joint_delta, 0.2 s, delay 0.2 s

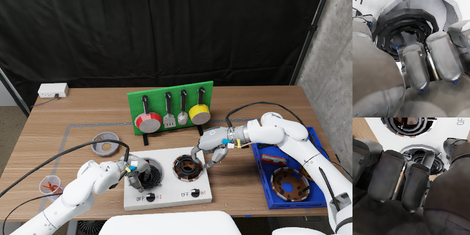R joints -30 -60 -28 -102 -8 45 46, 418 -110 177, -17 17 -97, -69 -73 -1, 18, tips -60 -149 230, -56 -174 230, -30 -144 134, -9 -147 130, 10 -154 122. L joints 56 57 26 -137 45 13 -51, 391 109 83, -15 4 -99, 97 -20 -16, 27, tips -61 150 223, -60 188 225, -30 153 127, -9 155 123, 10 161 115. Camera -88 3 1013, 66 -3 -75, -4 -100 0

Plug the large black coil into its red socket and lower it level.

R500500500500500500500502t500499500i500500500m500500500 L519510488477506511505473i500500500r500500500
